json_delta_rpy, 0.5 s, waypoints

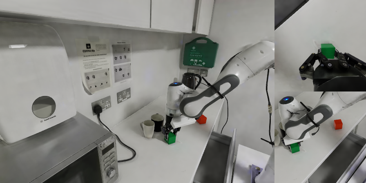R 505 148 34, 1 1 -100, 49 87 1, 51. Camera 238 785 585, 60 -72 -35, -77 -63 -1

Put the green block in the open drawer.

{"arm": {"position": {"x": -3.8, "y": -1.8, "z": 30.7}, "rotation": {"roll": -0.3, "pitch": 0.3, "yaw": 0.5}, "grip": 0.12}}
